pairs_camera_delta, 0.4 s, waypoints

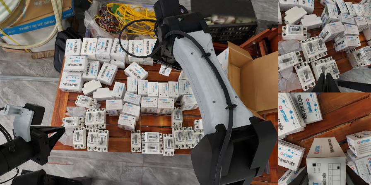R 95 -102 632, 8 8 99, 93 37 -10, 37. L -210 101 525, 51 -27 82, 86 17 -48, 3. Camera 703, 0 -36 -93

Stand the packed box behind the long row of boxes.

R: position x=+6 y=+5 z=+48 rotation rx=-4.3 ry=-0.4 rz=-0.4 grip=-6 | L: position x=+0 y=+0 z=+0 grip=-1
